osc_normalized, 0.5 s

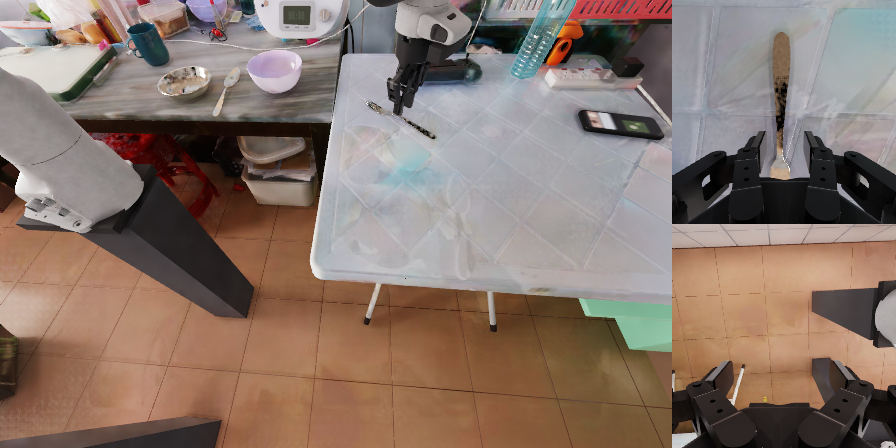R 321 -252 299, -5 1 -100, -100 4 5, 85. L 627 521 55, 0 0 -100, -63 -78 0, 34. Camera 521 -70 441, -7 54 -84, 100 7 -3

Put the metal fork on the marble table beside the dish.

[0.000, 0.000, 0.000, 0.000, 0.000, 0.000, -1.00, 0.006, 0.065, -0.098, 0.003, -0.003, -0.039, 0.19]
